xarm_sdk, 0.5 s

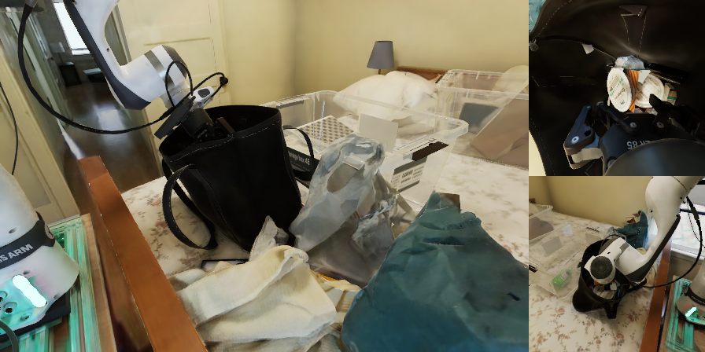R 473 99 174, 27 -60 -75, -50 58 -64, 87. Camera 190 -558 532, 46 74 -50, 84 -54 -4
arm.set_servo_cartesian([472.7, 99.1, 174.2, -139.3, -8.3, -145.9])
arm.set_gripper_position(846)

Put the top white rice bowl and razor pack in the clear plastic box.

arm.set_servo_cartesian([482.2, 98.7, 164.9, -139.5, -7.3, -145.8])
